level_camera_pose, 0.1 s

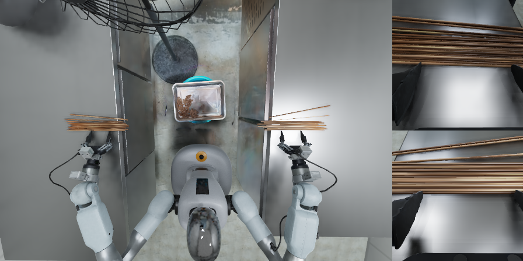R 458 795 -117, 0 51 86, 100 0 0, 92. L -503 796 -122, 1 50 87, 100 -2 0, 92. Camera 1600, -2 99 -14, 100 2 0
R615699221500551586600500500092 L374699220501550587600498500092

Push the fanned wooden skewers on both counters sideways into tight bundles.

R614699227500551586600501500092 L374701225501552586600497501092
